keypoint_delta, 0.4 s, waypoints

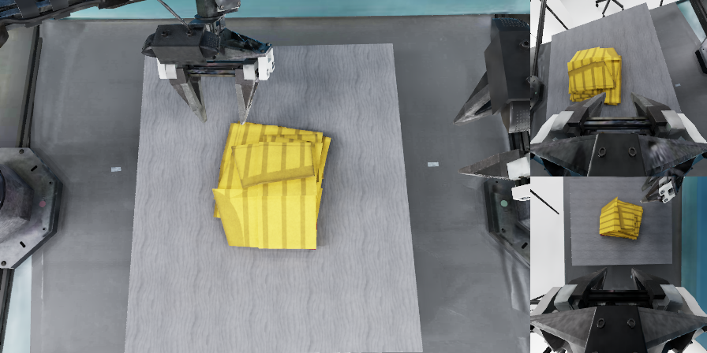R 205 490 181, -50 87 1, 1 0 100, 51. L -76 625 278, 5 73 -68, -97 19 13, 52. Camera 790, -2 96 29, 100 2 0

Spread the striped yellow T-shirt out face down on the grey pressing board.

R500500500500500505500500496 L514543496499498499489498495
